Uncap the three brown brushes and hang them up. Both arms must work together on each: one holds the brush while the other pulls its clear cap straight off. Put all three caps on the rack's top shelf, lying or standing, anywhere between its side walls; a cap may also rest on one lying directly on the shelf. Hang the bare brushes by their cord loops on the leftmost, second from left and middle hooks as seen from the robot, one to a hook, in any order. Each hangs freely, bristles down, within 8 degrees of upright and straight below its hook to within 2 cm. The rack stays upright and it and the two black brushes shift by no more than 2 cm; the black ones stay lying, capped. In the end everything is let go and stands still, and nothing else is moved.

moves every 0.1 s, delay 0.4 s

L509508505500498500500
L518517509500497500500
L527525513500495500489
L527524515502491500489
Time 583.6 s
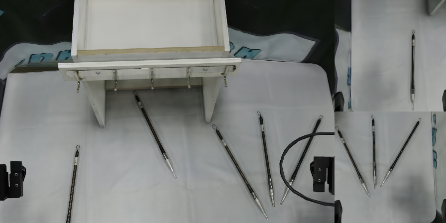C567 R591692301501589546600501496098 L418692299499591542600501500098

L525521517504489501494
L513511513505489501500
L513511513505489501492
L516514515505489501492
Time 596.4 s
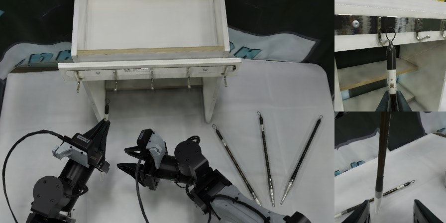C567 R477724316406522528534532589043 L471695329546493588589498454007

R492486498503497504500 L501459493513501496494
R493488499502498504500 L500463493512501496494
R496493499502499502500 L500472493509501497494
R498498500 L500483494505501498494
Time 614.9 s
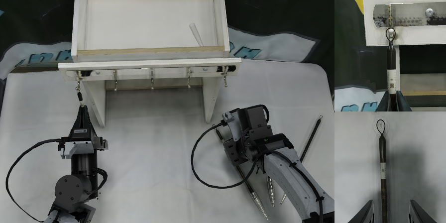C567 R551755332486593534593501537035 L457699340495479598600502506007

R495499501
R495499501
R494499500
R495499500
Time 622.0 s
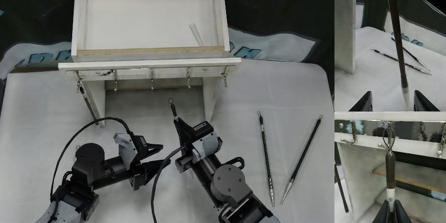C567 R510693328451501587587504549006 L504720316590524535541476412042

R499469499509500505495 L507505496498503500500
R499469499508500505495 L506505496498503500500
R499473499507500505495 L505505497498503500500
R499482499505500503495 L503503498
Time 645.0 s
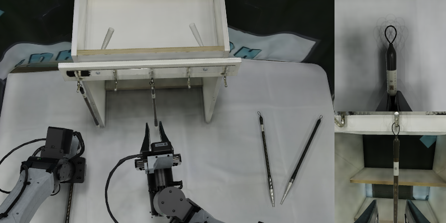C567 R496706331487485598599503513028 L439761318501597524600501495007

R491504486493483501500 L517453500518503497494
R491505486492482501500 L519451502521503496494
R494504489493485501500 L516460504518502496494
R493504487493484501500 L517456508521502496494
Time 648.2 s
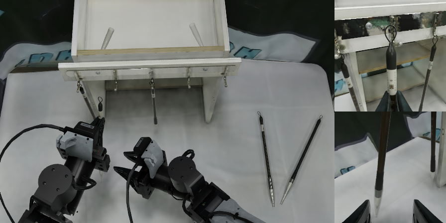C567 R476721313412523541547528584042 L469690328530515594595501469007

R498497500 L503480497507500497494
R498497501 L502481497506500497494
R498497501 L502481497506500497494
R499498501 L501483497506500498494
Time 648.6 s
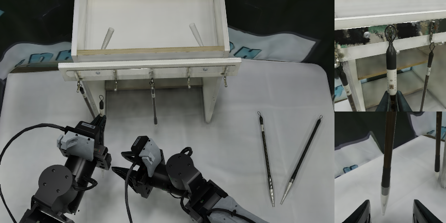C567 R475722313411524539545529585042 L470688328531512594595502469007

L500485497505500498494
L499488498503500498494
L499491498
L500493498
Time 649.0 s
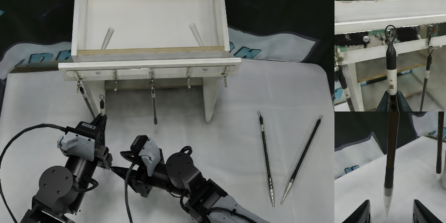C567 R474721313410523538543530585042 L471687328531510595595502469007

L500494498
L500495499
L500497500
hold
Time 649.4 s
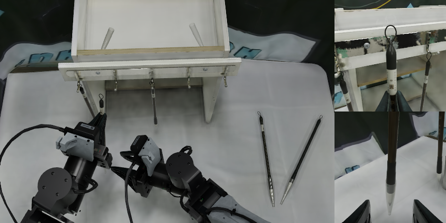C567 R474721313410523537543530585042 L471685328531507595595501469007

hold
hold
hold
hold
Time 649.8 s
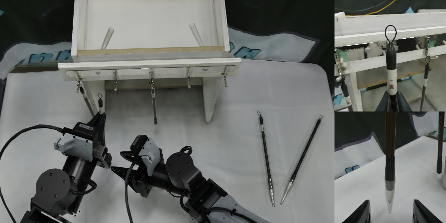C567 R474721313410523537543530585042 L471683328531505595595501469007

hold
R494500502500500500496
R488501505
R482502506499500500493
R481503506498501500495
R481505504498501499493
R480506502498500499495
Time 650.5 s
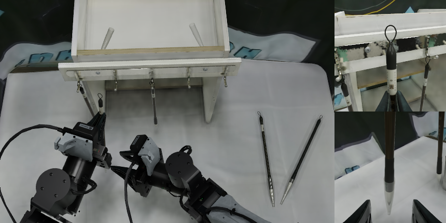C567 R473721314410523537543530585040 L471683328531506595595501469007

R486506500498500498492
R493507498498500498494
R498507497498501498500
R498506496498501498500
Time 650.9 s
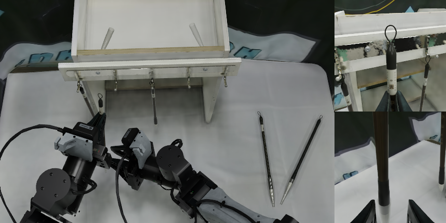C567 R468720317410521537542531585031 L471683328531506595595501469007

R498506496498501498500
R498506496498500498500
R498506496498500498495
R499505498499500498495
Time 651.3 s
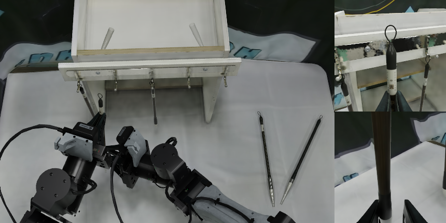C567 R466721318409521537542531585024 L471683328531506595595501469007

R500504499
R500502500
hold
hold
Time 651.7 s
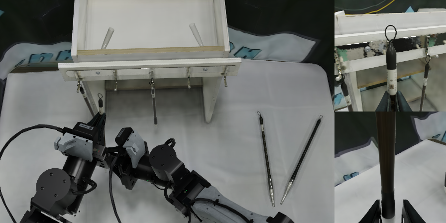C567 R465721317410522537542532585022 L471683328531506595595501469007

R500500500500500500480
R500499500500500500480
R501499501500500500490
R501499501500500500490
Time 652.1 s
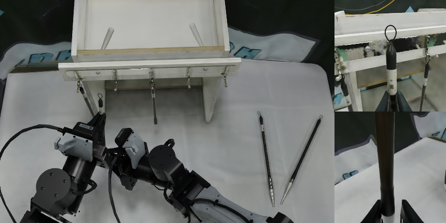C567 R465722317410524537543532584020 L471683328531506595595501469007

R501499501500500500490
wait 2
R500510498
R499521494
R498532492
R499543489
R499550486 L500496500
R499556484499500496490 L500491500504500497494
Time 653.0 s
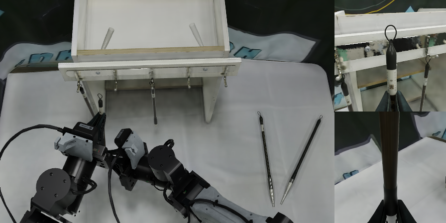C567 R465722317410523537543532585011 L471683328531506595595501469007

R504556481498499494490 L499486499505500496494
R508556478497498493490 L499484499506500496494
R519543474496499490490 L500482499507500496494
R524509475499500495490 L500491499504500500494
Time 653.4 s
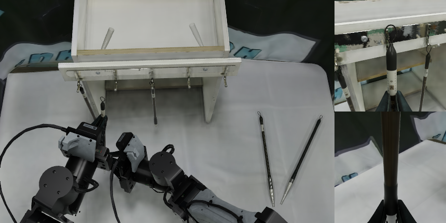C567 R464726317410517539543532585011 L471687328531512594595503469007

R527472482504503500490 L500504499499500503494
R529449488508506503490 L499513500495500504494
R530445491509507503490 L500515501495500504494
R524464493507506501490 L500515501495500504494
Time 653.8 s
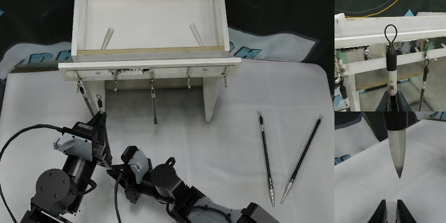C567 R468743312412527539546533582011 L471681328531502595595499469007

R525475496505506498490 L503515501497498504494
R527478499503507496490 L504517502498496503494
R531471501504508496490 L504518504500494502494
R525472501504506498490 L503518505500494501494
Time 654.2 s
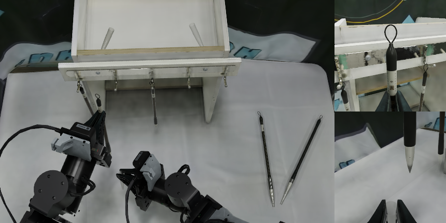C567 R475729308413522544549530582011 L471680328531501595595499469007

R526473505504507498490 L503523507501491501494
R527477507503507496490 L505523507503489500494
R529471509503508496490 L507525507504487500494
R524471508504507498490 L503520507504489500494
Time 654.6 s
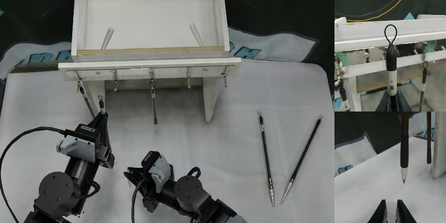C567 R480722307415522548553527580011 L472681327530502595596501470007

R522465510505507499490 L500517506505487499494
R522465512505507498490 L499515506507486498494
R525460514506508498490 L503520506507485499494
R521464511506506499490 L501519504505488499494
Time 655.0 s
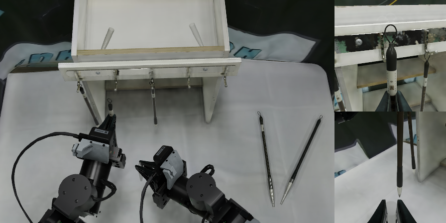C567 R489712309420523555560524577011 L476689329522501598598502478007

R521464510506506499490 L499515503505488499494
R522465511505506498490 L498511501506489498494
R525460513505508498490 L501514502506489499494
R521463509505506499490 L500515502503491500494
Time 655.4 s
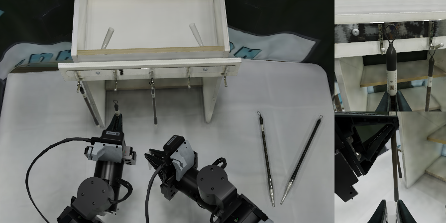C567 R494704313424522561565521573011 L478692331512496599599503488007

R522463508506506499490 L498510500502494500494
R523464509505506498490 L496503499502496499494
R526460512505508498490 L498503499
R522464508505506499490 L500507499
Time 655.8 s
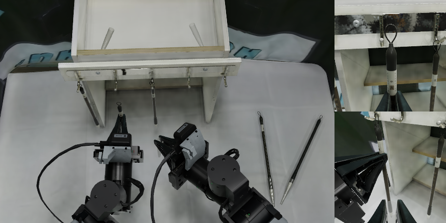C567 R499695317428521566570518570012 L479696332502491600600502498007

R522463507506506499490 L501509500
R524464508505507499490 L502510500
R527459511506508499490 L501509500
R522465508505506499490 L501507499
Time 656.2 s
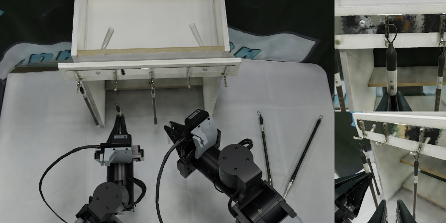C567 R506683322434519572575514565012 L478696332497488599600501503007

R520467509505506498490 L500504499
R520468512504507498490 L500502500
R522464517505508498490
R518474514504506498490
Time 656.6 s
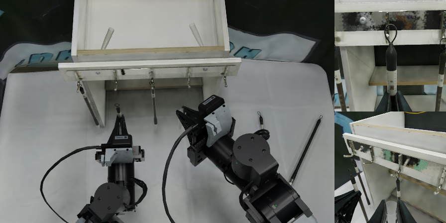C567 R512672326439516577579512560012 L478697332496489599600501504007

R514478517503506497490
R511479522502507497490
R511472528503508497490
R511479521503507498490
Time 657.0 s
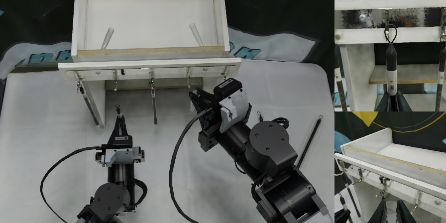C567 R518660330444512582583509555012 L478698332496489599600502504007

R506483523502506498490 L499501503
R501485529502506499490 L498501505
R497482538503507499490 L497501507
R499490529502506499490 L499499506
